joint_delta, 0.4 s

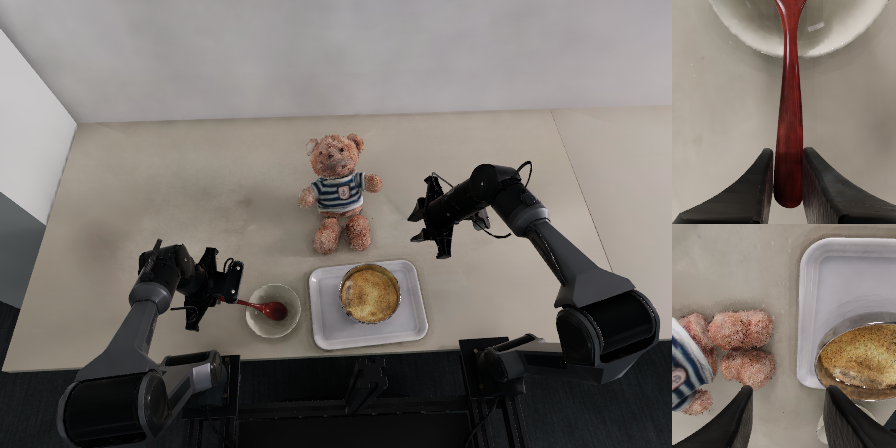R joints 18 80 -59 25 62 93, 255 -141 196, 10 39 -91, -99 -2 -12, 37. L joints 3 67 -28 -7 54 109, 157 283 101, 6 -10 -99, -98 17 -8, 14. Camera -120 47 945, 46 -3 -89, -4 -100 1

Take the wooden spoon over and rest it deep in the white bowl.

R500500500500500500501 L507536505486495499486
